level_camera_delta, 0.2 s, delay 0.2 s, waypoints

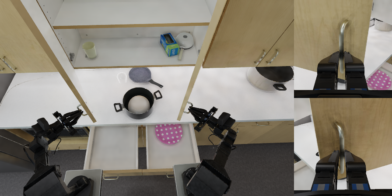R 220 751 413, -71 4 70, 70 -2 71, 8. L -349 754 399, 67 2 74, 74 0 -67, 8. Camera 1179, -1 84 54, 100 1 0

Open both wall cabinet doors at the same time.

R538502484501506505492 L461500480501491498492
